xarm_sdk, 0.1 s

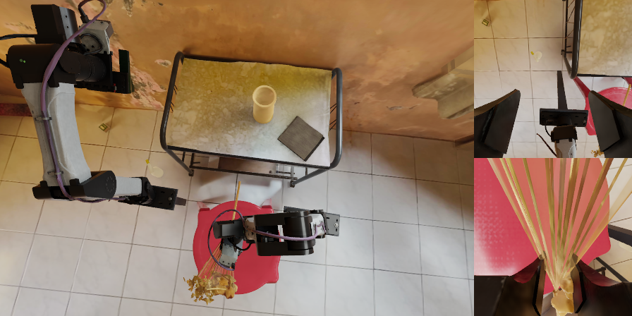R -118 -13 550, -52 26 -81, 18 97 19, 29. L 276 359 979, 50 2 -87, 3 -100 -1, 87. Camera -11 -10 1574, 22 1 -97, 15 -99 2
right.set_servo_cartesian([-118.2, -13.3, 549.6, 167.0, -33.5, 176.7])
right.set_gripper_position(283)
left.set_servo_cartesian([276.1, 359.1, 979.5, -179.5, -30.0, 1.7])
left.set_gripper_position(850)

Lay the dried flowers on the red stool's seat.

right.set_servo_cartesian([-110.1, -52.9, 497.7, 171.8, -29.0, 176.5])
right.set_gripper_position(0)
left.set_servo_cartesian([276.0, 359.0, 979.6, -179.5, -30.0, 1.7])
